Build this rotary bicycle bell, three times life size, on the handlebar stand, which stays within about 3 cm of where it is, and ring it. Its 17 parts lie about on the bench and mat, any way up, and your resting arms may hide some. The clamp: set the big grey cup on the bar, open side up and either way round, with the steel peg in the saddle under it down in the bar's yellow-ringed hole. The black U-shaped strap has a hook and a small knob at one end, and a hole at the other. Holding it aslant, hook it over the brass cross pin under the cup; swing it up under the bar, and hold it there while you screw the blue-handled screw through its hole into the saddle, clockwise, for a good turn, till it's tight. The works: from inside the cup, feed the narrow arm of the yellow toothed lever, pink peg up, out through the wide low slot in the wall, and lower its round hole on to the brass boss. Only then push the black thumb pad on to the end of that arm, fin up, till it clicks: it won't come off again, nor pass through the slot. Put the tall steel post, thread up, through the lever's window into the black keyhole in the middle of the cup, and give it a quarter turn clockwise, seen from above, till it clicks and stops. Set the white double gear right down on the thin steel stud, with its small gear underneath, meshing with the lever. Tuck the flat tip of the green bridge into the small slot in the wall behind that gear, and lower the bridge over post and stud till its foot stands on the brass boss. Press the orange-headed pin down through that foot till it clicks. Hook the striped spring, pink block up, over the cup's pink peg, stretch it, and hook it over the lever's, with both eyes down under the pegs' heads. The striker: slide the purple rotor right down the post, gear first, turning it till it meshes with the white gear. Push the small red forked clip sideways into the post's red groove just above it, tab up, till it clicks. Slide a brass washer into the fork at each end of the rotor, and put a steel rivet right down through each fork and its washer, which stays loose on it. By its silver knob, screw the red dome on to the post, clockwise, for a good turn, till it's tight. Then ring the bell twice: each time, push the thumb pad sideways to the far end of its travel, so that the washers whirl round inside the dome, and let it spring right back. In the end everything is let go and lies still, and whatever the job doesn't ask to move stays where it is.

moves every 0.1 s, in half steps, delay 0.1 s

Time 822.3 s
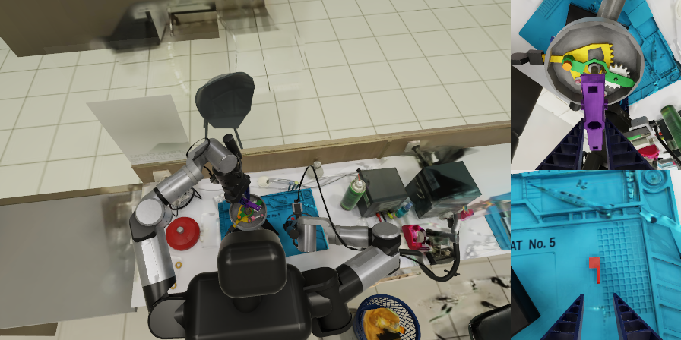C560 R538822362495586550600501509033e599733313 L485759361523597488550499586024e421698326

L497504501
L497504501
L499504502
L499502502
L499502502
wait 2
L498502503500498500490
L498506503
L499508502
L497508501
L498508499
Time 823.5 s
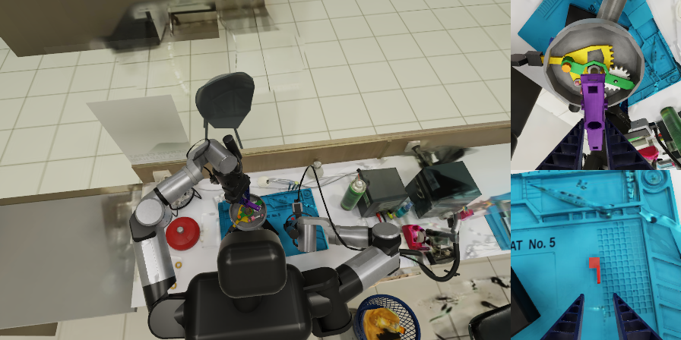C560 R538822362495586550600501509033e599733313 L485761362523597488550499587024e421699326

L498510499
L500510500
L499506502
hold
